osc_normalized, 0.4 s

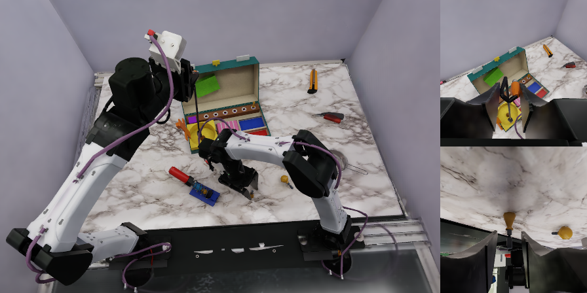R 161 -62 41, -18 -23 -96, 79 -62 0, 36. L 340 98 420, 86 -51 -10, -51 -86 0, 29. Camera -127 40 890, 48 -1 -88, -5 -100 -2

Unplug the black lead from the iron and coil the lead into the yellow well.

[0.004, 0.001, -0.009, 0.000, 0.000, 0.000, 0.19, -0.010, 0.003, -0.074, 0.010, 0.017, -0.009, 1.00]
